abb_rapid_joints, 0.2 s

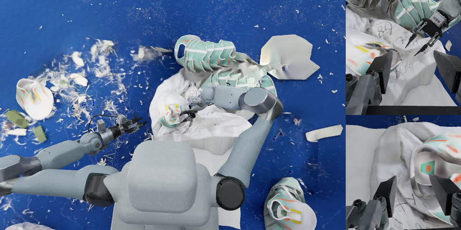R joints -143 -65 63 82 61 8 -39, 426 -65 235, -19 47 -86, 95 30 -5, 44. L joints 84 1 -1 -121 -92 -13 21, 354 149 381, 53 -77 -35, -53 -63 57, 52. Camera -10 -21 1517, 33 1 -94, 5 -100 1
T_ROB_R: MoveAbsJ [-143.3,-64.9,63.2,81.6,60.7,8.3,-39.0], vmax, fine, tool0;
T_ROB_R: g_MoveTo 43.9;
T_ROB_L: MoveAbsJ [83.6,1.3,-0.7,-121.0,-91.8,-12.8,20.6], vmax, fine, tool0;
T_ROB_L: g_MoveTo 51.7;

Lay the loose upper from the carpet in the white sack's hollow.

T_ROB_R: MoveAbsJ [-139.0,-63.3,63.2,84.2,61.3,7.4,-41.1], vmax, fine, tool0;
T_ROB_R: g_MoveTo 45.5;
T_ROB_L: g_MoveTo 52.3;
